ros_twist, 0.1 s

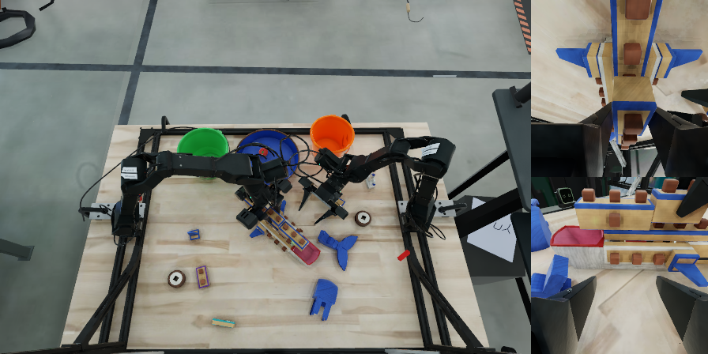R 27 -121 46, -64 64 -42, 70 72 3, 63. L 7 -6 97, -35 -36 -86, 72 -70 0, 31. Camera -297 9 1021, 43 1 -90, -1 -100 -2

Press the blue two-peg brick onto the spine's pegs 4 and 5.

right_twist: {linear: {x: 0.000, y: 0.000, z: 0.000}, angular: {x: 0.00, y: 0.00, z: 0.00}}
right_gripper: {position: 0.063}
left_twist: {linear: {x: 0.002, y: 0.002, z: -0.029}, angular: {x: 0.02, y: -0.02, z: 0.02}}
left_gripper: {position: 0.015}
